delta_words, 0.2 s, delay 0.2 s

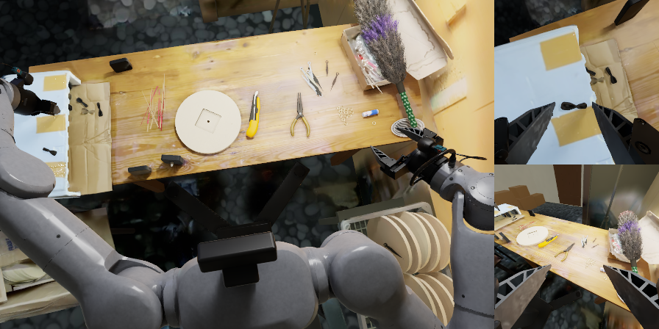R 340 762 212, -45 58 67, 83 1 55, 82. L -576 895 334, 4 98 17, 98 0 -20, 57. Camera 1287, 0 98 19, 100 0 0

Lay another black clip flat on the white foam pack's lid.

L right 18 up 31 near 2 tipaway 8 ccw 10 tipright 1 close 1
